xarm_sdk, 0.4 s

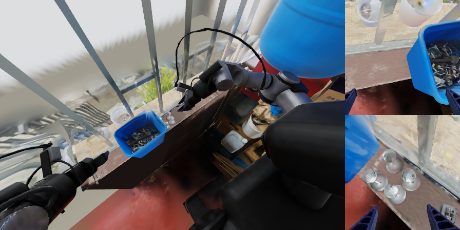R 487 4 148, 33 57 -76, 77 -62 -13, 56. L 391 448 244, 59 -28 -76, -7 -95 29, 103. Camera 157 239 733, 44 -26 -86, -51 -86 -1
right.set_servo_cartesian([487.0, 4.4, 147.9, -170.0, -39.7, 44.7])
right.set_gripper_position(458)
left.set_servo_cartesian([391.2, 447.9, 243.5, 158.8, -35.7, 8.5])
left.set_gripper_position(850)

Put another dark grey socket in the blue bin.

right.set_servo_cartesian([493.7, -46.1, 126.8, -173.8, -39.9, 52.7])
right.set_gripper_position(461)
left.set_servo_cartesian([391.2, 447.8, 243.6, 158.8, -35.8, 8.5])
